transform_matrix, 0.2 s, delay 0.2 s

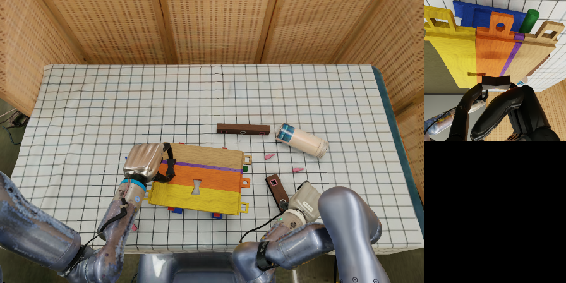R 332 -262 91, 43 34 -84, 62 -79 0, 59, tips -26 92 120, -40 139 137, -40 85 90, -52 87 72, -66 87 59. L 391 88 202, 4 -67 -74, 100 5 1, 43, tips 18 93 116, 40 128 138, 33 85 81, 45 87 64, 61 89 53. Camera 204 -32 850, 37 1 -93, 1 -100 -1
right matrix: 0.657 0.619 0.430 0.332 0.521 -0.785 0.335 -0.262 0.545 0.004 -0.838 0.091; gripper: 0.059; thumb: -0.026 0.092 0.120; index: -0.040 0.139 0.137; middle: -0.040 0.085 0.090; ring: -0.052 0.087 0.072; little: -0.066 0.087 0.059
left matrix: -0.034 0.999 0.038 0.391 0.742 0.051 -0.669 0.088 -0.670 0.005 -0.743 0.202; gripper: 0.043; thumb: 0.018 0.093 0.116; index: 0.040 0.128 0.138; middle: 0.033 0.085 0.081; ring: 0.045 0.087 0.064; little: 0.061 0.089 0.053

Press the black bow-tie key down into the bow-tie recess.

right matrix: 0.745 0.493 0.449 0.310 0.417 -0.870 0.262 -0.266 0.520 -0.008 -0.854 0.072; gripper: 0.057; thumb: -0.026 0.091 0.121
left matrix: 0.044 0.999 -0.029 0.360 0.757 -0.052 -0.651 0.048 -0.651 0.007 -0.759 0.189; gripper: 0.027; thumb: 0.018 0.092 0.116; index: 0.039 0.129 0.138
